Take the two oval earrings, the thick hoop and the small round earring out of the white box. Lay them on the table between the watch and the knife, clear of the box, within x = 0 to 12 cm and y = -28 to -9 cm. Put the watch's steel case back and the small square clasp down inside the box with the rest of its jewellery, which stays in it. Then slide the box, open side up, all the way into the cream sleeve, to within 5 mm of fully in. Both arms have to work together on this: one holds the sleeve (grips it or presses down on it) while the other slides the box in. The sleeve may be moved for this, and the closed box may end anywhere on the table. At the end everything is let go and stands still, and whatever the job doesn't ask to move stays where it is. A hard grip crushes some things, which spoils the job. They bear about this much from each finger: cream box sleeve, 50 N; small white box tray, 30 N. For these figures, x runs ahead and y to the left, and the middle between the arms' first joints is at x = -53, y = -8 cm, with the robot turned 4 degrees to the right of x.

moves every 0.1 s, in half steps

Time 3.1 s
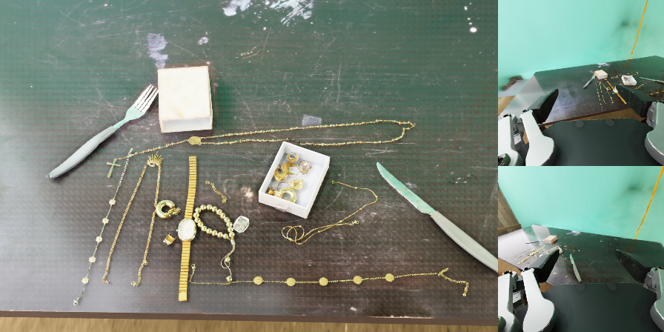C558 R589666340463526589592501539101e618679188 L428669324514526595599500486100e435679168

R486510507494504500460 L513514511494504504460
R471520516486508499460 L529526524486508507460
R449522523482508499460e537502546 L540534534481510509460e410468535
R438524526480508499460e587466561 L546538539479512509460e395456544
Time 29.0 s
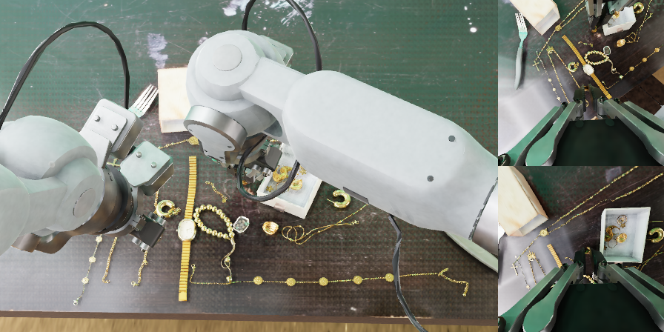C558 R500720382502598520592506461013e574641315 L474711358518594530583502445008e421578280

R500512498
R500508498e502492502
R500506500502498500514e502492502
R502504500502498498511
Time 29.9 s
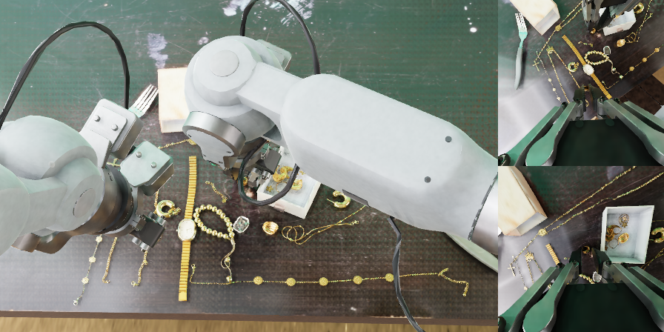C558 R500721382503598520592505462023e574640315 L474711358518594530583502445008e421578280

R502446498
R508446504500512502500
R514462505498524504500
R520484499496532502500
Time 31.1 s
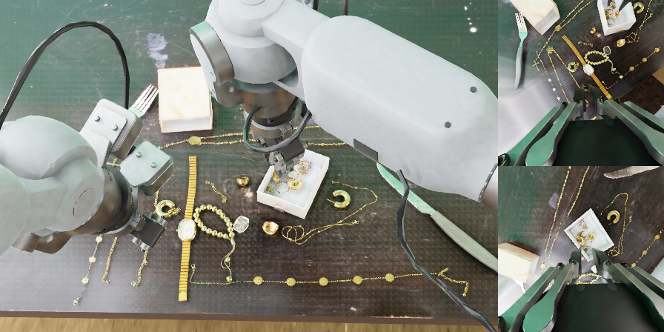C558 R511713380507600506550502413023e573634316 L474711358518594530583502445008e421578280

R516496503498518500500
R514498499496522502500
R520496503498524502500
R520498503498524500500
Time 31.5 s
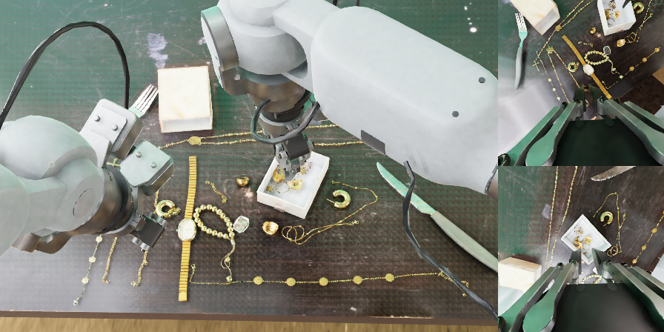C558 R514713380506600503536501407023e574632317 L474711358518594530583502445008e421578280

R518498501496524500500
R514496501496518500500
R508496500496512502500
R502498498496508500500
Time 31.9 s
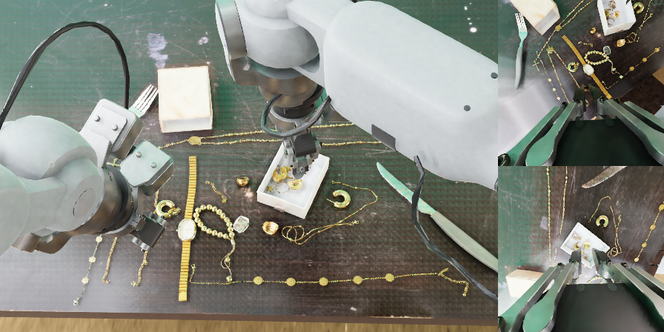C558 R516713380505600503525501403023e576632317 L474711358518594530583502445008e421578280

R500498496496504500500
hold
hold
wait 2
R500518500500502500500
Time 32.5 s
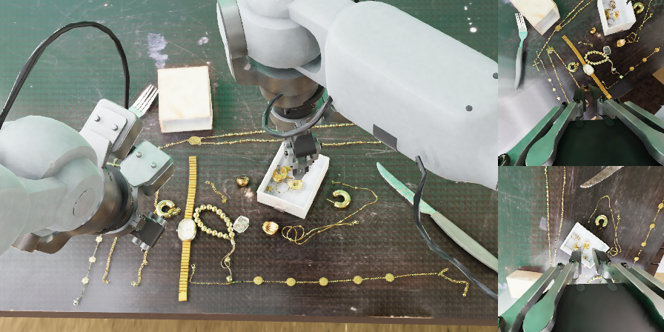C558 R516713380505600502524501403023e576632316 L474711358518594530583502445008e421578280

R500536500
R500540500
R500532500e491546489
R500522502e493544490
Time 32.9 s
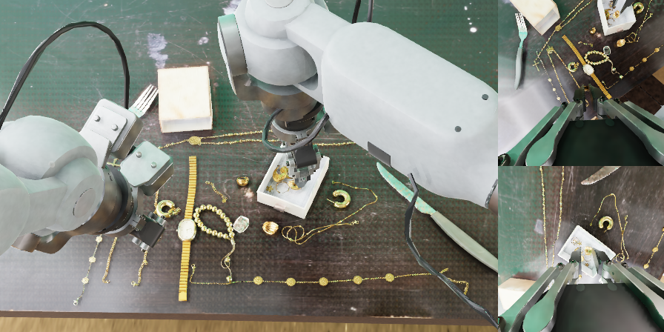C558 R517719380506600503523502403023e575638315 L474711358518594530583502445008e421578280

R490520491
R496510498
R498506500
R498504502500500500486
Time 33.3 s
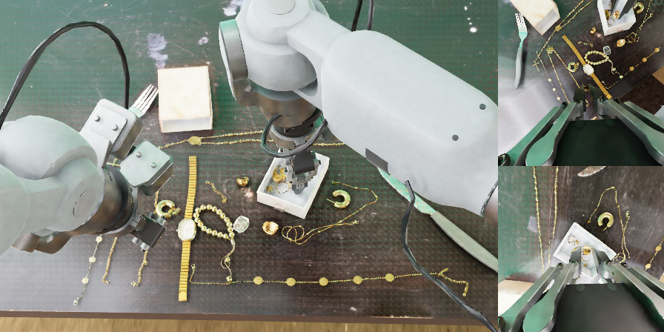C558 R516721380505600502523501403021e575640315 L474711358518594530583502445008e421578280

R498504500500500500486
R500504500500500500490
R500502500500500500495
R500502500500500500495
R500502500500500500495
R500496500500500500504
R500488500
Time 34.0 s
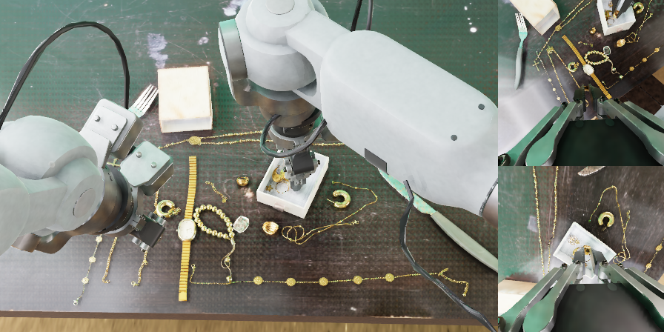C558 R516721380505600502523501403014e574640315 L474711358518594530583502445008e421578280

R500472500
R502460504
R504456508
R504458504
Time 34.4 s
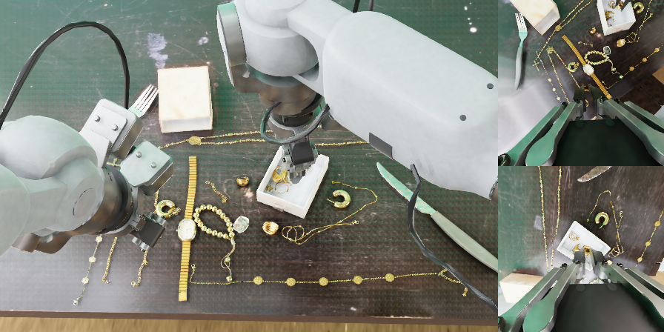C558 R516715379505600501523500403014e575634316 L474711358518594530583502445008e421578280

R504474504
R504488504
R502496500
R502496500
R502496502
R502496502
R502496502
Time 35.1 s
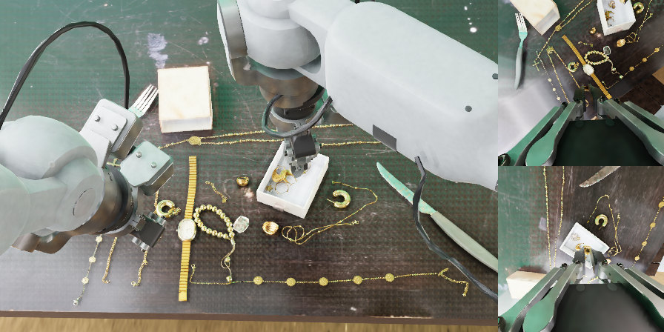C558 R516713380505600502523501403014e576632317 L474711358518594530583502445008e421578280

hold
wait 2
R520500507
R541500512
R561498520 L518500509502502498500
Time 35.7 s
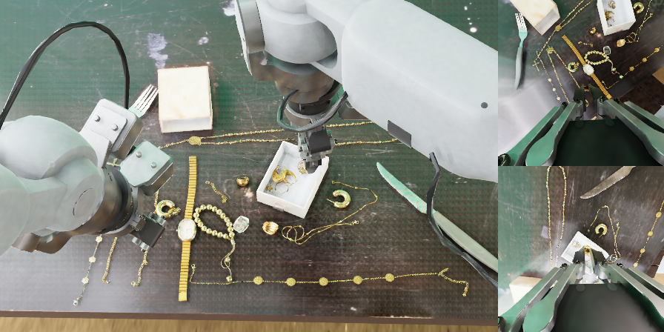C558 R522713382506600502523501403014e579632316 L475711358518594530583502445008e421578281

R563498522 L535500518502504498500e529498520
R549498517 L535502520e533496522
R535504514 L541502526504504498500
R527510512 L554504533506504494500
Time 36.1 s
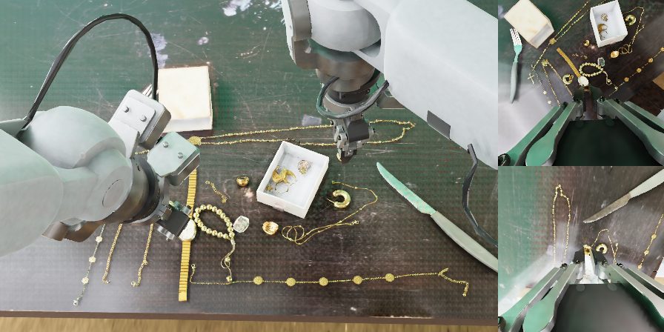C558 R532713385505600502523501403014e585632316 L483711363521593532582502442008e427579285

R529514510 L564504536506506494500
R520520507e508530492 L562504538506506496500
R506526502e498540492 L562502538506504496500
R494530494 L562502536504504496500
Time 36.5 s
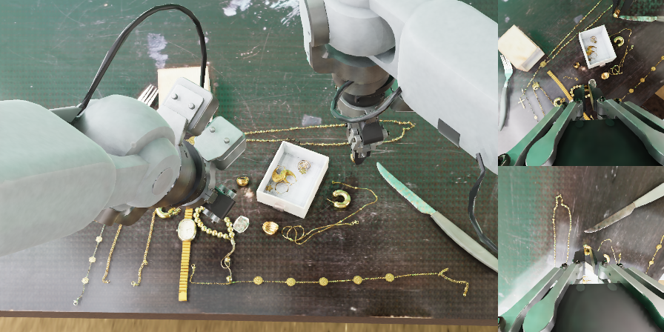C558 R536717386506600502523501403014e587636315 L496712370524591535579502439008e433583291

R494524496 L562504538504506494500
R498518502 L564504538506506494500e513542525
R496516502 L558504537506504496500e509544521
R496510500e494522496 L539502520
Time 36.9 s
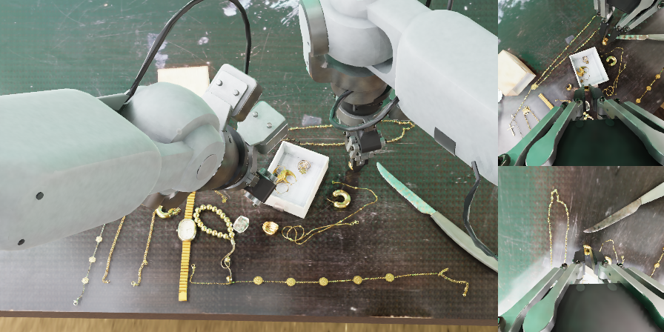C558 R536720386506600502523501403014e586639314 L508712376529589537577502436008e437589295

R496506500e496522494 L531500520502502498500
R492508496 L531502522504502498500
R496506498 L535502520e505526510
R498504500 L525502515502502498500e500526508
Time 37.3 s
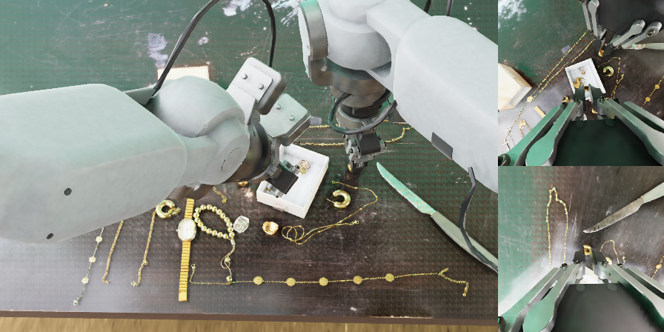C558 R536721386505600502523501403014e586641314 L514713380530588538576502435008e439592297

R498504502 L521500515
R496504502 L515500513502502498500
R496504500 L514500509
R496502500 L512502507
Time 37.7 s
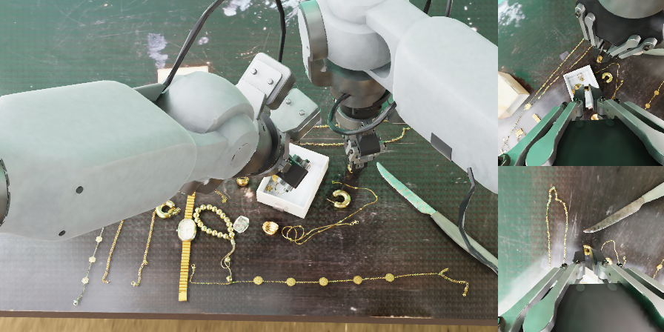C558 R536722386505600502523500403014e586641314 L517713382531587538575502434008e440594298

R498502502 L514500509e496518504
R498502502 L514500509500500498500e494520504
R498502502 L510500509
R498502500500500500514 L504500504
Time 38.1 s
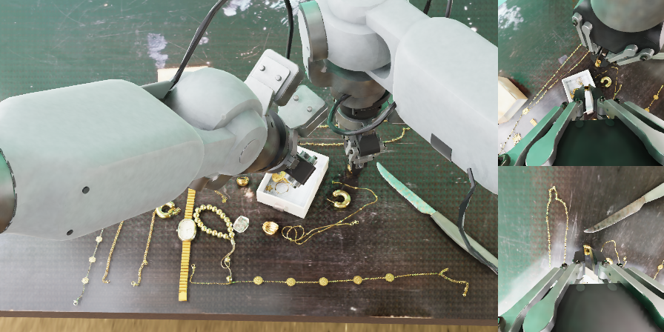C558 R536722386505600502523501403015e585641314 L520713383532587538575502434008e440597299

R498502500500500500511
R498502500500500500508
hold
R500502498
R500502496
R500502496
R500504498
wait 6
R502494498 L498516500
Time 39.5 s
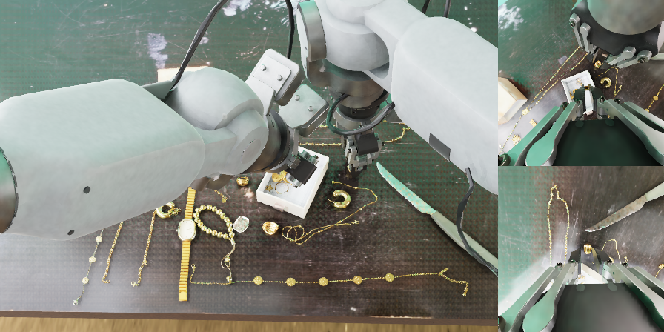C558 R535722386505600502523501403025e585641314 L520713383532586539575502434008e441598299

R504488498 L498532500
R506472500 L496538498
R506458504 L494534498e492532504
R506454506 L496524500e488528501
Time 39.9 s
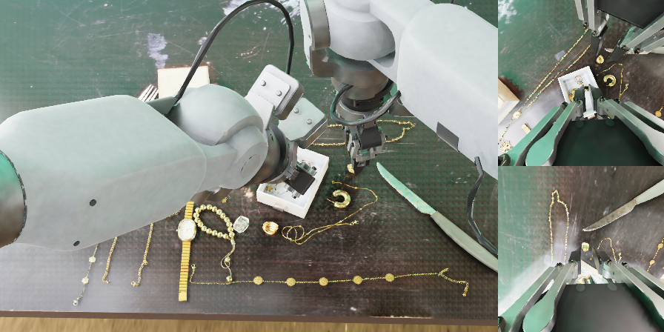C558 R535717386505600501522500403025e587637314 L520719383532586539575502434008e441602300

R506456504 L498518498
R506474504 L498508500
R506488506 L498504502
L498502502502500500508
